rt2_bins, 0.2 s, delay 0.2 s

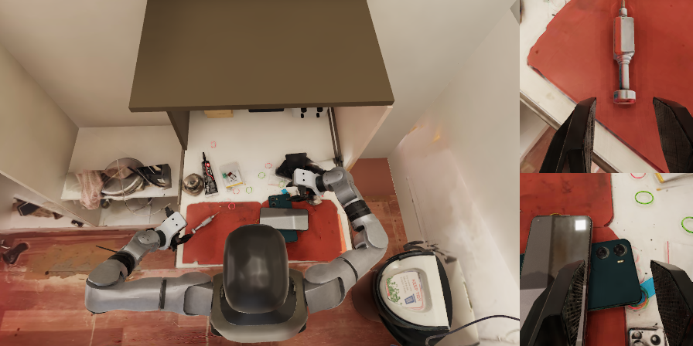R 300 -107 97, 5 76 -64, 100 -7 -1, 40. L 206 211 48, 39 -53 -76, -81 -59 0, 36. Camera -47 6 990, 42 -2 -90, -4 -100 1

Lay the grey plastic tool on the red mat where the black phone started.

0 128 128 128 128 128 128 131 128 128 128 128 128 128 145
